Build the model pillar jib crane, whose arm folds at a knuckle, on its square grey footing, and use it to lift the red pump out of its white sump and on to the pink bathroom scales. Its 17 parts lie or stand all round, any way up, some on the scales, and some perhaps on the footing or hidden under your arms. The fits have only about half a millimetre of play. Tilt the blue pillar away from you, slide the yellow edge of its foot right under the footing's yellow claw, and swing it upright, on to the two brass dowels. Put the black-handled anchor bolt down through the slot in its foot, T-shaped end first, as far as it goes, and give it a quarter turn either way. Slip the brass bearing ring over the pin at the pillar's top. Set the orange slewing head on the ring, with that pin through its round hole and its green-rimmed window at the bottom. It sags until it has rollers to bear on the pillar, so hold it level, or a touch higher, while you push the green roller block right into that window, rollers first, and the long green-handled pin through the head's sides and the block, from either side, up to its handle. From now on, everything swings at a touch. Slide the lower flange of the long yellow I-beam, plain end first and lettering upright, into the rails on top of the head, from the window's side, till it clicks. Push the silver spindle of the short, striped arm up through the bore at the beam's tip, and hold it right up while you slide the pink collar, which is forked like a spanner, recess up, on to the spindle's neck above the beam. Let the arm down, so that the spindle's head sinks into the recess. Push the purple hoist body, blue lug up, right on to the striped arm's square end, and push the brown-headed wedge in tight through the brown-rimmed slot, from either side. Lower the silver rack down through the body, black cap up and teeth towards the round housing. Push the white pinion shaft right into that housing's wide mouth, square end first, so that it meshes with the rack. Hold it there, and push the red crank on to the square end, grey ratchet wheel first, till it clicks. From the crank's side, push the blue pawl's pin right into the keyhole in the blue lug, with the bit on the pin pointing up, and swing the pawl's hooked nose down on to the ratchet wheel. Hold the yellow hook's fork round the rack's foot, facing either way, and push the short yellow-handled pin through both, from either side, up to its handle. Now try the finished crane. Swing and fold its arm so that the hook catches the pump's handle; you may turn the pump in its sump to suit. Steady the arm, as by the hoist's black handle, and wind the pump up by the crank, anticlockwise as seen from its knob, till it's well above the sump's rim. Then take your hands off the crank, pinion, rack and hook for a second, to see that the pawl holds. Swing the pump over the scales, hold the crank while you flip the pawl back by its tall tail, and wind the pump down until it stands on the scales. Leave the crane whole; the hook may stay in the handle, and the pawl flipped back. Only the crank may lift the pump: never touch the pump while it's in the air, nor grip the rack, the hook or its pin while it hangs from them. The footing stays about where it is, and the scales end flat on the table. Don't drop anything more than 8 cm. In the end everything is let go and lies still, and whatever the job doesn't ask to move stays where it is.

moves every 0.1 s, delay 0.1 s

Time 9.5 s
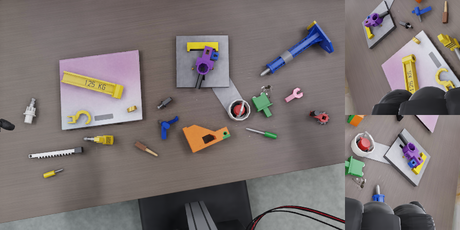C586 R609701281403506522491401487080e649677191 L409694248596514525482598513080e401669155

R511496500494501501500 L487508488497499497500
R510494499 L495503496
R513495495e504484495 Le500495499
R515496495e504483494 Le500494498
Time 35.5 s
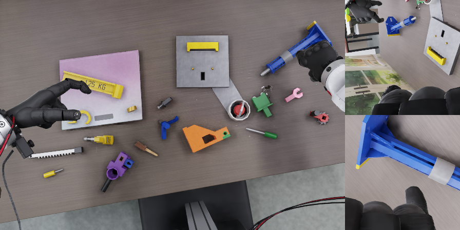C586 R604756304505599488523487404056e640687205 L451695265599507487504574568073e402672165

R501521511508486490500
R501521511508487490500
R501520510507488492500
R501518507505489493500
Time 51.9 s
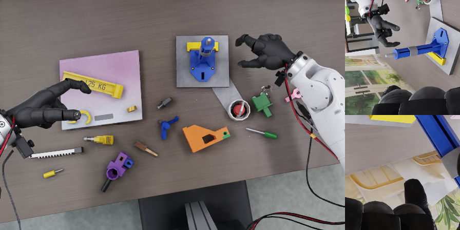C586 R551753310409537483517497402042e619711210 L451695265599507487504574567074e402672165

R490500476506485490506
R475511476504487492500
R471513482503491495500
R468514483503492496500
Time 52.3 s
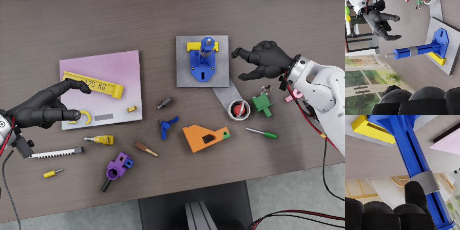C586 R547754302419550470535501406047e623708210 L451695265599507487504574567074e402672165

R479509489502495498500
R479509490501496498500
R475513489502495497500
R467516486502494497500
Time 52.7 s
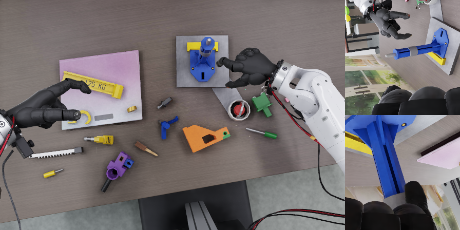C586 R538759297424554465542502409047e619710211 L451695265599507487504574567074e402672165

R479510492501497499500
R480510492501497499500
R475515491502496497500
R467518487501495498500
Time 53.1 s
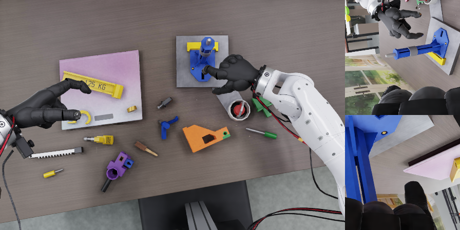C586 R528764293428558462548502412047e615713212 L451695265599507487504574567074e402672165

R479510493
R480511494501498498500
R475515493502497497500
R466517487501496498500
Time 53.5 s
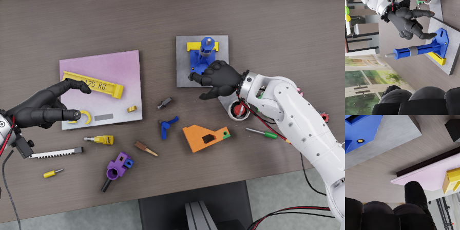C586 R519770290431561460552502414047e609715213 L451695265599507487504574567074e402672165

R479511493
R481510494501498499500
R480512495501498499500
R477512492500497499500
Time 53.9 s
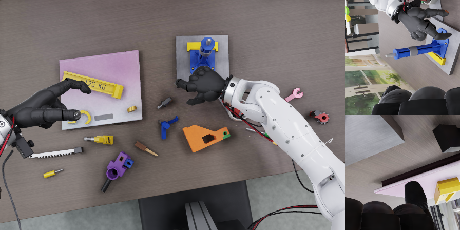C586 R510775286434563459555502416047e603717214 L451695265599507487504574567074e402672165

R482510495
R487507497501499499500
R490506497
R491505498
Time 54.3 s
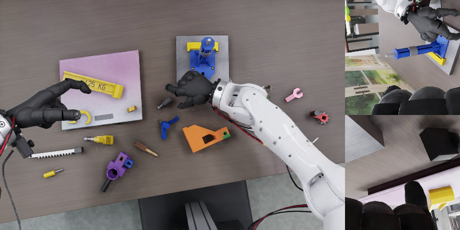C586 R503779284436564457557502418047e597718215 L451695265599507487504574567074e402672165

R492505499500499500500
R493504499
R493503499
R493503498501499499500
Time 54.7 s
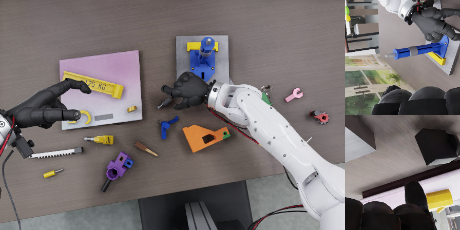C586 R500780284436564457557502418047e594719216 L451695265599507487504574567074e402672165

R493504498
R496502500
hold
hold
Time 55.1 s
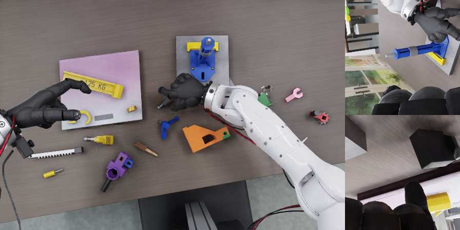C586 R498781283437565457558502419047e593719216 L451695265599507487504574567074e402672165

hold
hold
R497507497500500500478
R495515494499500499478
R495517494499500499493
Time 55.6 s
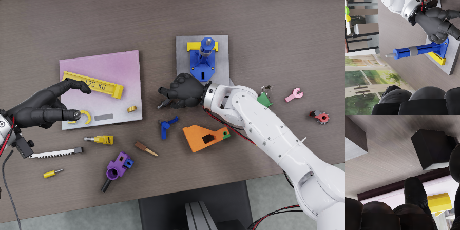C586 R497783283437565457558502419031e592719216 L451695265599507487504574567074e402672165

R496514495
R498508497499500500492
R499503498499500500491
hold
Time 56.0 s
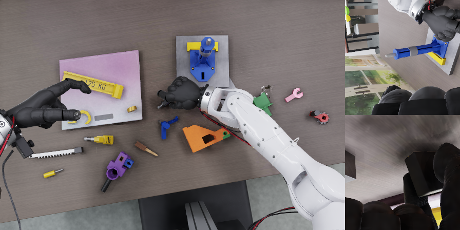C586 R496787282437565457558502419020e589720216 L451695265599507487504574567074e402672165

hold
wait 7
R500500500500500500494
R500500500500500500494
hold
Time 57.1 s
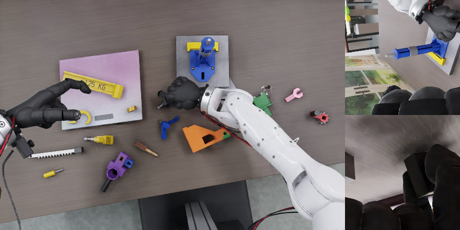C586 R496787281437565456558501419013e589720216 L451695265599507487504574567074e402672165

hold
hold
hold
R500500500500500500490
R500500500500500500490
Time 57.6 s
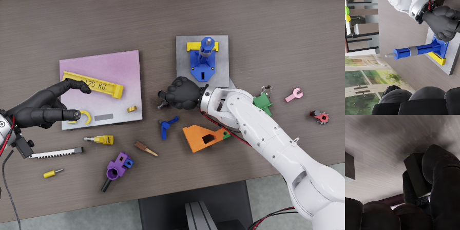C586 R496787281437565456558501419011e589720216 L451695265599507487504574567074e402672165

R500500500500500500493
R500500500500500500494
R500500500500500500494
R500497500
R500494500
R501488501
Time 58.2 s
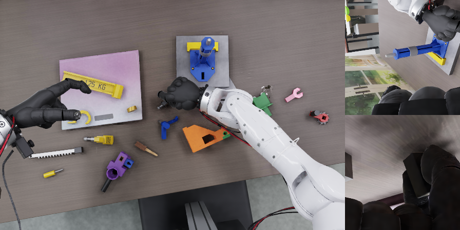C586 R496787281438565456558501419010e589720216 L451695265599507487504574567074e402672165

R501484501
R501479501
R500476501
R500484501
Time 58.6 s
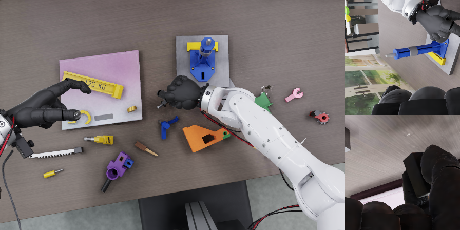C586 R496780281438565456558501419010e593719216 L451695265599507487504574567074e402672165

R500493501
hold
hold
hold
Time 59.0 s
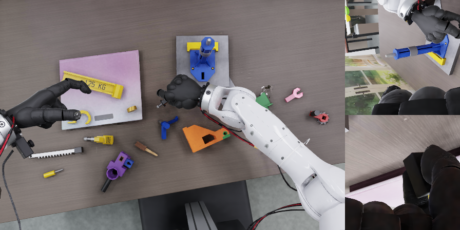C586 R496777281437565456558501419010e595719216 L451695265599507487504574567074e402672165

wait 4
R505499504506496497494
R510497507512492493494
R512495509515491492494
R511494509515490492494
R511495508515490492494
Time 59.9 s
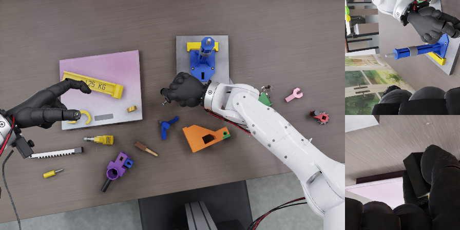C586 R500776284448577462566508426010e597716218 L451695265599507487504574567074e402672165

R511495509515490492494
R511496507514490492494
R511495508514490492494
R511495508515490492494
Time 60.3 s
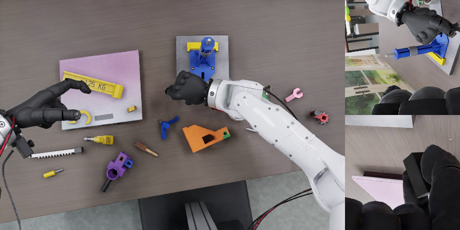C586 R505775287463589473577514438010e600712221 L451695265599507487504574567074e402672165

R511495508515490492494
R511496507515490492494
R511496508515490492494
R512496508514490491494
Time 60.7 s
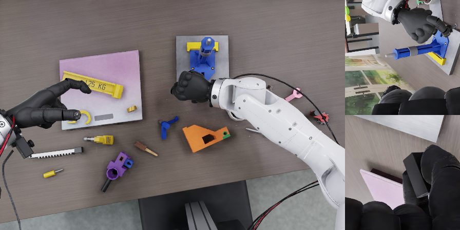C586 R510773291476597489587516453010e604709223 L451695265599507487504574567074e402672165

R512495508514490491494
R511495508515490492494
R511496508515490492494
R512497507514490492494
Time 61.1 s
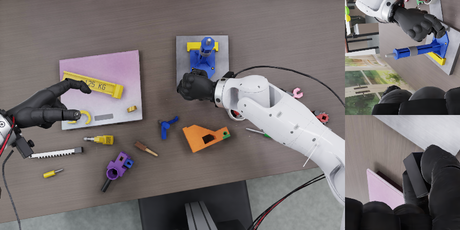C586 R515771295489599508594513469010e607704225 L451695265599507487504574567074e402672165

R512496507514490492494
R512496508514491492494
R511496508514491492494
R511496507514490491494
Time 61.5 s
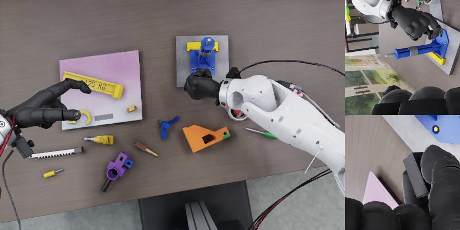C586 R520770298498596528598507484010e610701226 L451695265599507487504574567074e402672165

R512497507514490491494
R510501506513491493494
R509506504510493495494
R506508502506495496494
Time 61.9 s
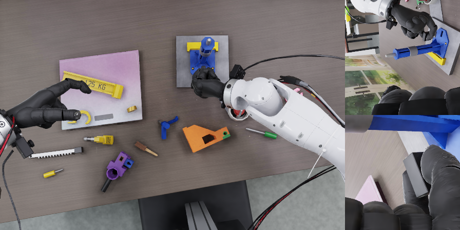C586 R524769301503589546600498497010e612698227 L451695265599507487504574567074e402672165

R504508502503498497494
R501508501
R500508500
R501510499
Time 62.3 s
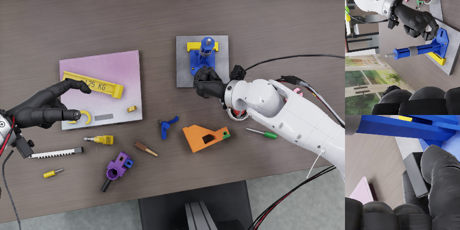C586 R525772302504587550600495500010e612698227 L451695265599507487504574567074e402672165

R500509499
R500507498
R500503498
R500502498
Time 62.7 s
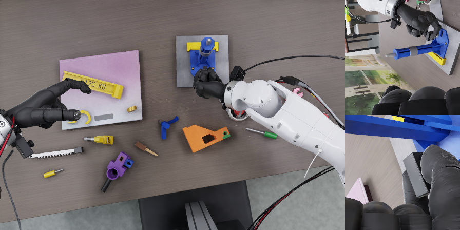C586 R525774302504587550600495499010e611699227 L451695265599507487504574567074e402672165

R500502499
R500502499
R500502499
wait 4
R499500499499499502494
R499500498499499503494
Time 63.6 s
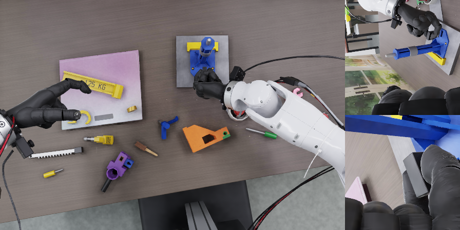C586 R525774301504587550600495500010e611699227 L451695265599507487504574567074e402672165

hold
hold
hold
hold
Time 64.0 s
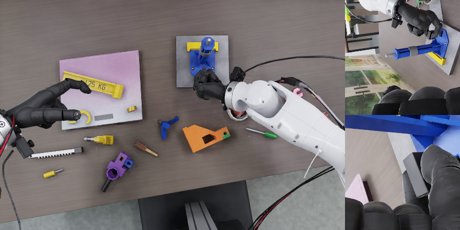C586 R525775301502587549600497501010e611699227 L451695265599507487504574567074e402672165

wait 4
R500501501500500501494
R499501501500500502494
R500503501
R499504500
R499505500
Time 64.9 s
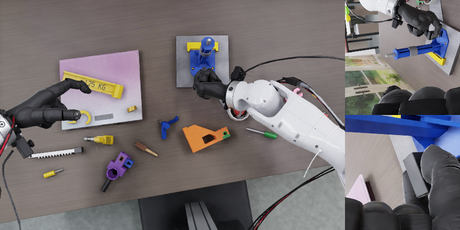C586 R525775301501587549600499501010e611699226 L451695265599507487504574567074e402672165

R499506499
R499506499
R499507499
R499508499
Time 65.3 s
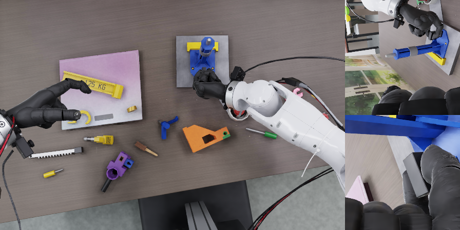C586 R524776302500587549600500500010e610700226 L451695265599507487504574567074e402672165

R501510499
R502511497
R503513496
R504516495
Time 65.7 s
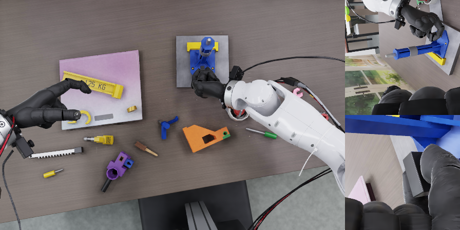C586 R524778302499587550600500500010e609701227 L451695265599507487504574567074e402672165

R501511497
R501507497
R501504497
R501503498
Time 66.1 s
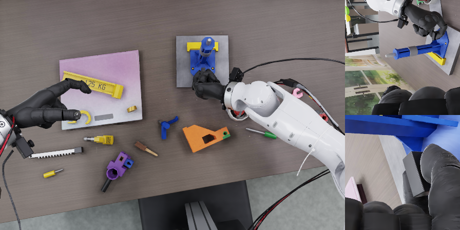C586 R524780302500587549600500500010e608702226 L451695265599507487504574567074e402672165

R501503498
R500503497
R500503498
R500503498
R500502498
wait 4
R500501500502500501494
R500501500505500503494
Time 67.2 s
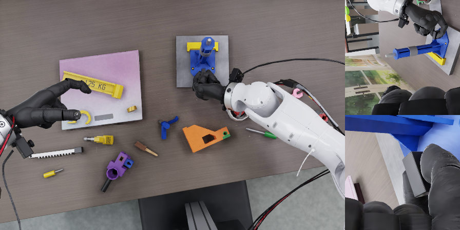C586 R524781301500587550600499501010e608702226 L451695265599507487504574567074e402672165

R500500501504500503494
hold
hold
hold
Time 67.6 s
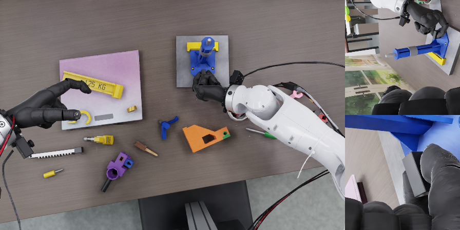C586 R524782301498585553600502501010e609703225 L451695265599507487504574567074e402672165

R500500501501508500494
R500500501500516500494
R499500499500519500494
R500499499500520500494
R500500499499520501494
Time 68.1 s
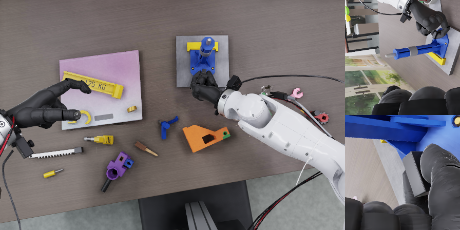C586 R524782301510585552598501479009e608706223 L451695265599507487504574567074e402672165

R499500500500519501494
R499500501500519500494
R499500500499519501494
R499500500499520501494
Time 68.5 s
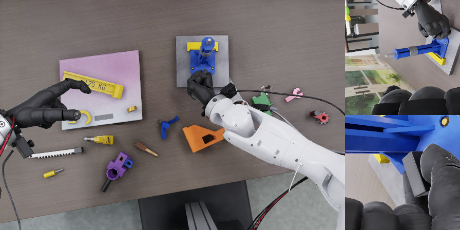C586 R525782301524585547588501453009e604711221 L451695265599507487504574567074e402672165

R499500500500520501494
R499500501500520501494
R500500501499520501494
R500500501499520501494
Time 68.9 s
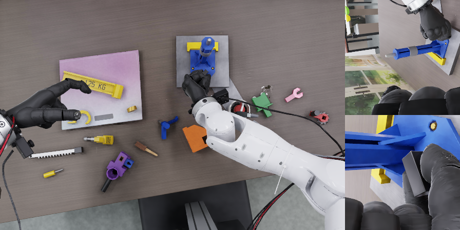C586 R525782301537585538571501430009e595716219 L451695265599507487504574567074e402672165

R499500501500520500494
R500500501500520500494
R500500501499520501494
R500500501499520501494
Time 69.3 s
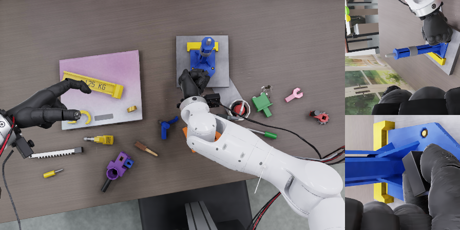C586 R525782301546585527549501413009e583718219 L451695265599507487504574567074e402672165

R500500501500520501494
R500500501500521501494
R500500501499521500494
R500500501499520500494
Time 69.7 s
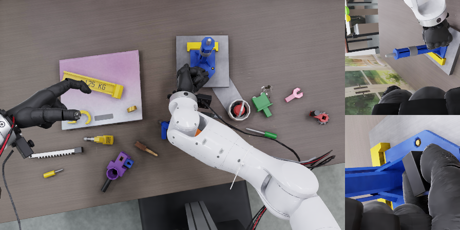C586 R525782301551585513523501403009e568716218 L451695265599507487504574567074e402672165

R500500501499520501494
R500500500499513501494
R500500500500505501495
hold
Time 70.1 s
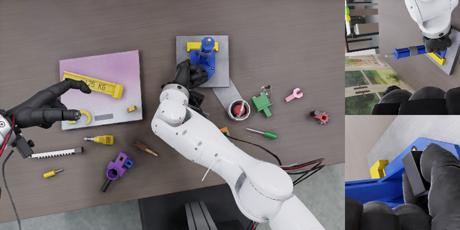C586 R525782301553585502503500400009e553710219 L451695265599507487504574567074e402672165

hold
hold
R500500500500500501514
R500500500500500500509
hold
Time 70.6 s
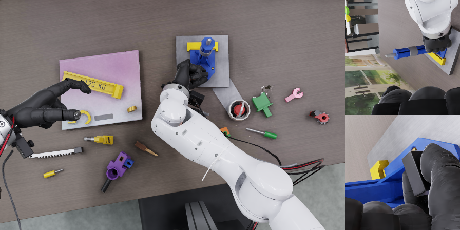C586 R525782301552585501502500400011e553710219 L451695265599507487504574567074e402672165

hold
R501498502
R501499501
R500499501500500500512
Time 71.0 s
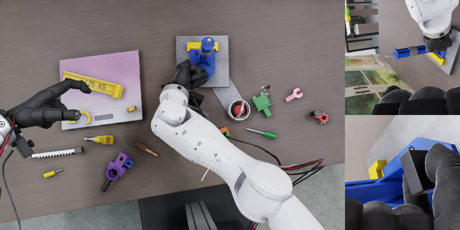C586 R524782301553585501502500400013e552710218 L451695265599507487504574567074e402672165

R499498501500500501512
R499499501500500501506
hold
hold
